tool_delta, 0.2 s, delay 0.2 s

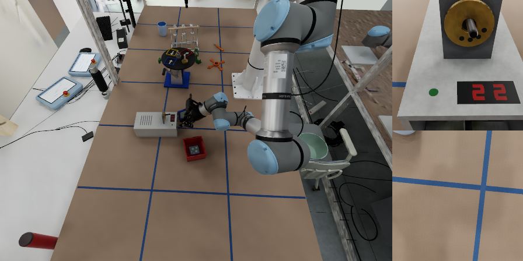R -74 851 1883, 4 100 -2, -7 3 100, 87. L -75 983 706, -71 71 0, 1 0 100, 30. Camera 1048, 1 83 55, 100 -1 0

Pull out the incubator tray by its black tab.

R500500500500500500499 L508502519500500500501
